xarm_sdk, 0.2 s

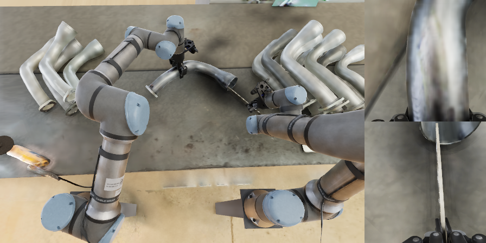R 506 -399 36, 34 28 -90, 66 -75 1, 6. L 699 -25 56, -11 -4 -99, -81 -57 11, 58. Camera 1 -22 970, 40 -2 -91, -2 -100 2
right.set_servo_cartesian([505.9, -399.3, 35.7, 179.2, -26.1, 41.5])
right.set_gripper_position(61)
left.set_servo_cartesian([699.4, -24.8, 56.0, 173.4, 1.9, -55.1])
left.set_gripper_position(564)

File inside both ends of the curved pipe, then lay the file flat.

right.set_servo_cartesian([492.8, -382.0, 48.8, 181.2, -26.1, 40.0])
right.set_gripper_position(0)
left.set_servo_cartesian([699.4, -24.7, 56.0, 173.4, 1.9, -55.1])
left.set_gripper_position(170)
